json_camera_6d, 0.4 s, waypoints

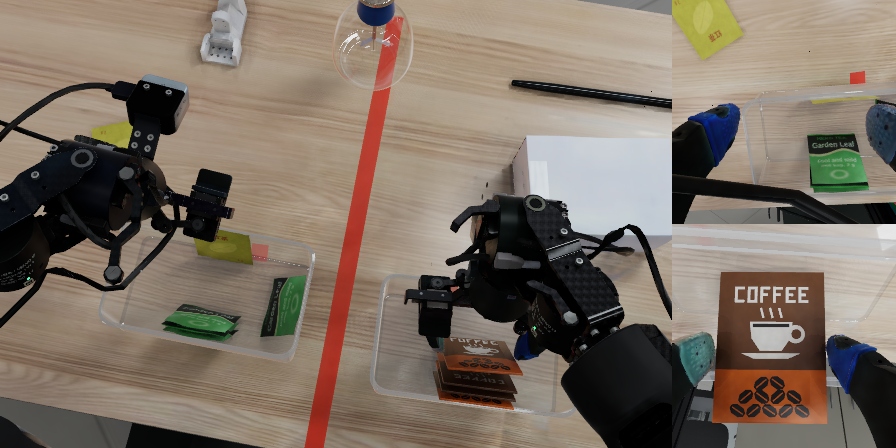R 145 125 843, -5 60 80, 100 9 -1, 71. L -163 -33 817, 9 -2 100, 96 26 -8, 78. Camera 911, 0 -31 -95
{"right": {"position": [0.145, 0.125, 0.843], "rotation": [0.077, -0.796, 0.601, 0.996, 0.093, -0.005], "gripper": 0.071}, "left": {"position": [-0.163, -0.033, 0.817], "rotation": [0.258, -0.965, -0.042, 0.962, 0.261, -0.081], "gripper": 0.078}}

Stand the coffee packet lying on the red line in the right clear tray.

{"right": {"position": [0.144, 0.137, 0.858], "rotation": [0.116, -0.747, 0.654, 0.992, 0.126, -0.032], "gripper": 0.066}, "left": {"position": [-0.163, -0.033, 0.817], "rotation": [0.257, -0.965, -0.041, 0.962, 0.260, -0.080], "gripper": 0.078}}
